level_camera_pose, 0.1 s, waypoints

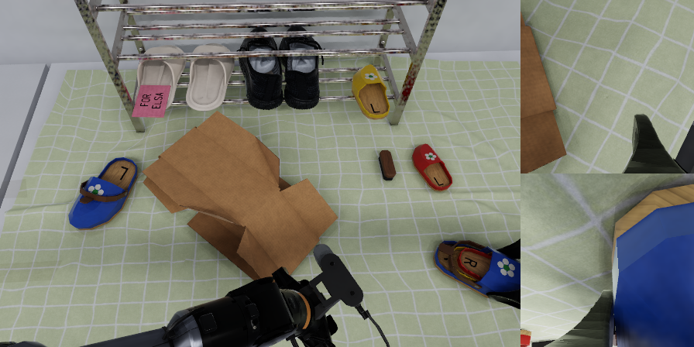R 460 751 248, -56 79 26, -45 -2 -89, 87. L 92 649 155, 39 89 22, 49 0 -87, 35. Camera 777, 0 84 54, 100 0 0
R615688312444579526455498411087 L523662289539589522549500413035

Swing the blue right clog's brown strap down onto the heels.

R615688312445580526454498411100 L523662289539590521549499413036
